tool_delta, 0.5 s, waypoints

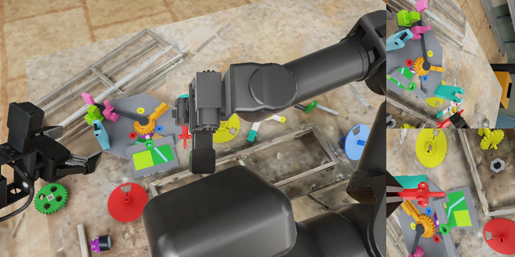R -18 583 379, -22 89 40, -98 -19 -11, 7. L -237 550 300, 43 57 70, 85 1 -53, 106. Camera 877, 0 86 52, 100 0 0

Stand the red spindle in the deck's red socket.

R483571497478451474493 L500500500500500500501
